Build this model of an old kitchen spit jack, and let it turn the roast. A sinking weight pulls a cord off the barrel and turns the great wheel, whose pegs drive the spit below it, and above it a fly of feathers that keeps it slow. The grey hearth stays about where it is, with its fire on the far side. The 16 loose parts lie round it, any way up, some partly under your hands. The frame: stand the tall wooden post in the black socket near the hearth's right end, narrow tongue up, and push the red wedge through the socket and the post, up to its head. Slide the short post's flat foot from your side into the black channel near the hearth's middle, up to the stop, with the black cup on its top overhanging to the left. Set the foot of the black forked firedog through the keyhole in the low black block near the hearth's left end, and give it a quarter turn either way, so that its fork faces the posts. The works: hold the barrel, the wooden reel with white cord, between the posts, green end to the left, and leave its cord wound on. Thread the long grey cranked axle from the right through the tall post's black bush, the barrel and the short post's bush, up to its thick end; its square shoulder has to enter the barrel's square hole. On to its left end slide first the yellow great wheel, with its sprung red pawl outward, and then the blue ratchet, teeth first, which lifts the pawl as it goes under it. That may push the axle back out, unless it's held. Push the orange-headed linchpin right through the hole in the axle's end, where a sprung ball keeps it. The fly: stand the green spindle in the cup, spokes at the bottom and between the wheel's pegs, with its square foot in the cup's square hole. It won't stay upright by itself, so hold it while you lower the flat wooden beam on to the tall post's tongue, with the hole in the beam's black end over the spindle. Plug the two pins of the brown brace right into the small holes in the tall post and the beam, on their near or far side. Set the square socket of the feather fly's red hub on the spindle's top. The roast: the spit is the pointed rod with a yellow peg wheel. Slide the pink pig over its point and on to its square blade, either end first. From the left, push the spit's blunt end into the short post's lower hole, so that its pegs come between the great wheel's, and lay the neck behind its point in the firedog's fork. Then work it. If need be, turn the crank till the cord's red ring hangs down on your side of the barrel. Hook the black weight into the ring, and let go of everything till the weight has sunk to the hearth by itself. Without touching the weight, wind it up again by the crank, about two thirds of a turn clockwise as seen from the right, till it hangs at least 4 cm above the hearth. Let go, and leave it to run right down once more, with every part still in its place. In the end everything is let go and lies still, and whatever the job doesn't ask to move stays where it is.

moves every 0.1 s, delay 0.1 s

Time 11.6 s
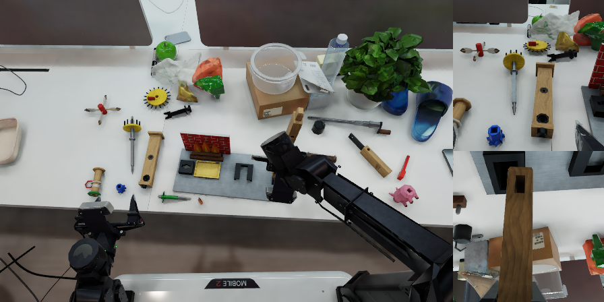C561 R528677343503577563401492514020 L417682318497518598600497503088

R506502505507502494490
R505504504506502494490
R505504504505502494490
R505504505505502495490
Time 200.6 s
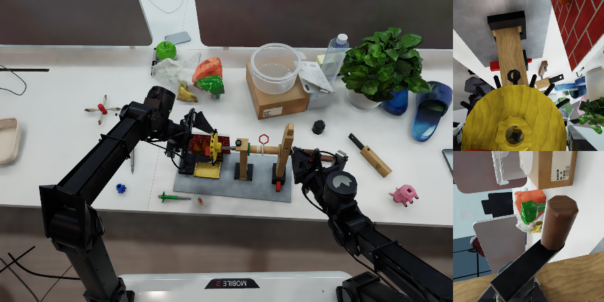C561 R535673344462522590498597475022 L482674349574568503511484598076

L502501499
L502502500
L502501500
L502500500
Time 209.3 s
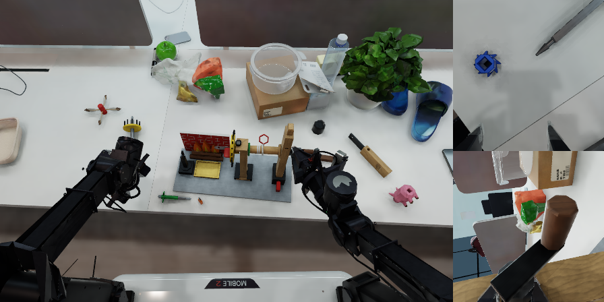C561 R535673344462522590498597475022 L420698334476592531556487582047

L484503499500501510500
L482503498499501510500
L484502499499501509500
L486502499499501508500
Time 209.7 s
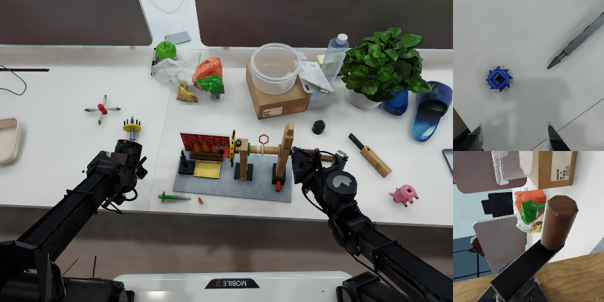C561 R535673344462522590498597475022 L415699334470590531559492581047

L488503498499501508500
L488503498499500508500
L487502498500500508500
L489501499500500507500
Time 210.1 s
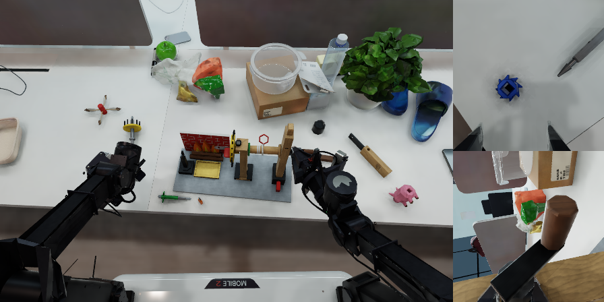C561 R535673344462522590498597475022 L413701333465589531560496580047

L492499500500500505500
L494498500500500504500
L494499499500500503500
L495498500500499503500
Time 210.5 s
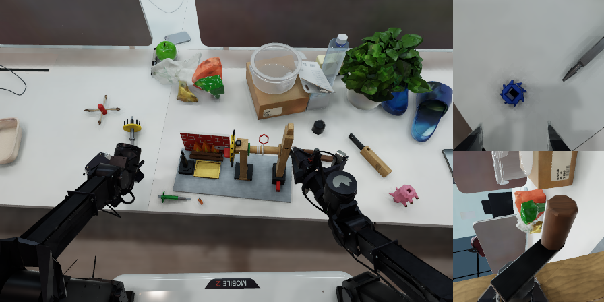C561 R535673344462522590498597475022 L411701333463588531561498580047

L495498500500499503500
L497498499
L498499499
hold
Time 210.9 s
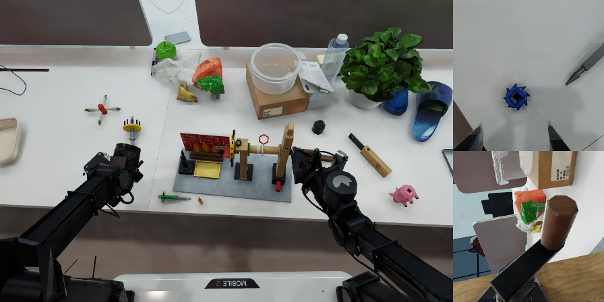C561 R535673344462522590498597475022 L410701333461587531560499580047

hold
L496508503
L493515505
L492518506499500501500
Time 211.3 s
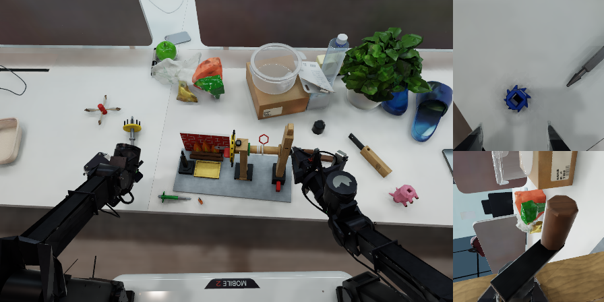C561 R535673344462522590498597475022 L409702333460587530560499580047

L494515506
L495512505
L496510504
L497509503
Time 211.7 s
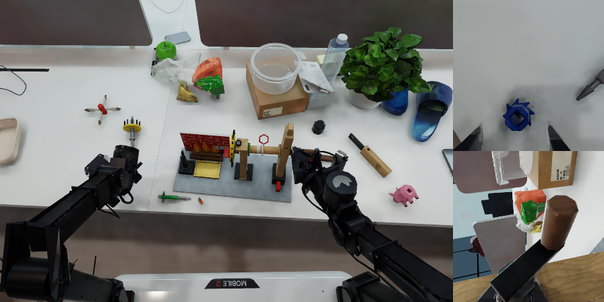C561 R535673344462522590498597475022 L407707335459587529560501580047

L498508503
L498508503
L498509503
L499507502
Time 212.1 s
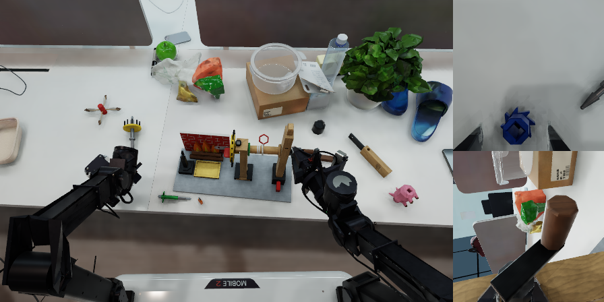C561 R535673344462522590498597475022 L405710336459586529559501580047

L500504502500501499460
L501503501500501499460
L502503500500501498467
L502502500500501498482
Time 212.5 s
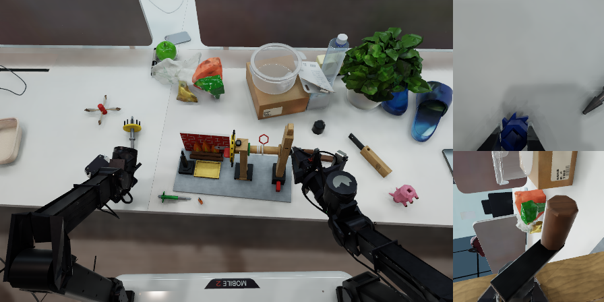C561 R535673344462522590498597475022 L405711336459586530560501580019

L502502500500501498482
L502502500500501498482
L502502500
L502502500
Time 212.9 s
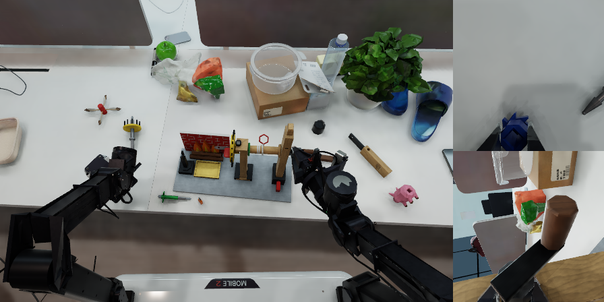C561 R535673344462522590498597475022 L405711337459586530560501580019

L502502500
L501502499
L501502499
L501502500
L502502499
L502502499
L501490499
L501479499
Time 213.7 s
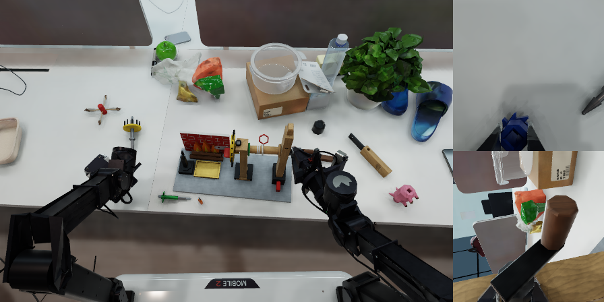C561 R535673344462522590498597475022 L405711336460587530560500580019

L500470499
L498467500
L497479498
L497490498
